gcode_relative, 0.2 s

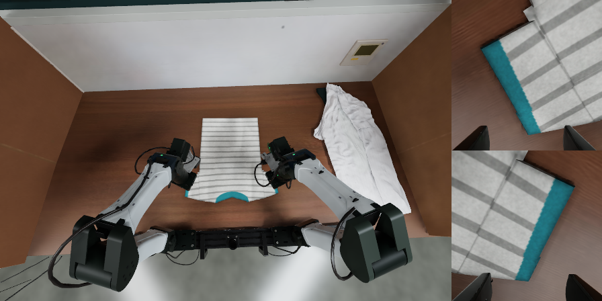R 213 -181 70, 0 1 -100, 43 -90 -1, 45. L 220 184 74, 0 -4 -100, -45 -89 4, 46. Camera 62 26 804, 37 -1 -93, -4 -100 -1

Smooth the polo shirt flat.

T1 G91 G1 X4.3 Y0.3 Z-1.1 A-0.2 B0.6 C-4.8 S45.3
T2 G91 G1 X5.0 Y-0.3 Z-0.9 A0.2 B0.7 C4.9 S45.2
